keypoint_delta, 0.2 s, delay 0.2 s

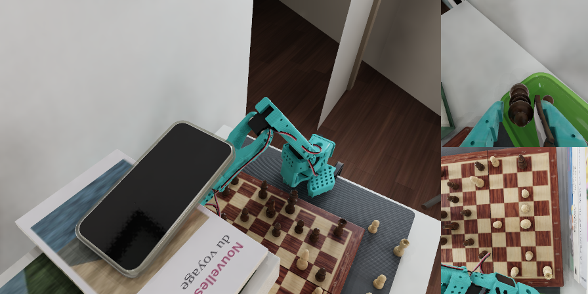R -162 523 309, -82 42 -40, -33 23 92, 14. Camera 577, 0 71 70, 100 0 0

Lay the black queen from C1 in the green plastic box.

R499508500495504514505498489
